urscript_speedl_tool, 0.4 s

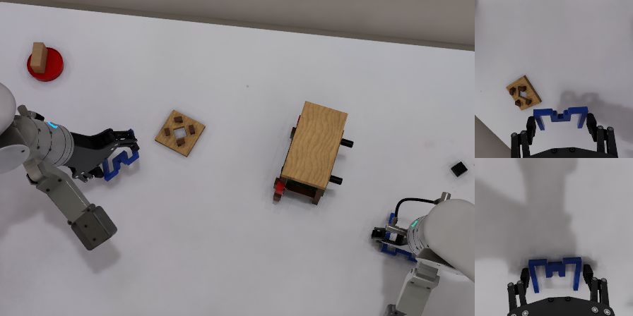R 261 980 207, 6 98 17, -95 0 32, 71. L -187 919 329, 37 91 21, -78 42 -46, 65. Camera 993, 0 94 34, 100 0 0

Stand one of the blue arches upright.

speedl(in_tool([0.000, 0.000, 0.000, 0.00, 0.00, 0.00]), a=5) # right
rq_move(0) # right
speedl(in_tool([0.151, -0.072, 0.014, 0.33, 0.50, -1.22]), a=5) # left
rq_move(171) # left
